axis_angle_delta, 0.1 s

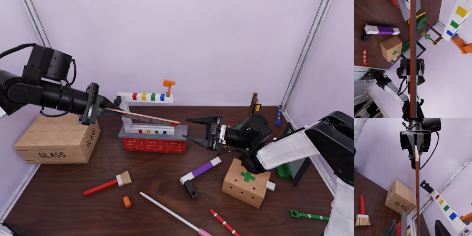R 285 -41 257, 6 97 22, 72 -19 67, 45. L 268 145 331, 28 -80 -52, 72 -18 67, 4. Camera -158 -20 663, 77 2 -64, 2 -100 -1

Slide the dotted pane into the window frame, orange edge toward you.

right position: 0.0 0.0 0.0; rotation: -0.29 0.89 -0.34 0.1; gripper: 4.5
left position: 0.2 0.1 -0.6; rotation: 0.80 0.60 0.09 1.1; gripper: 0.0
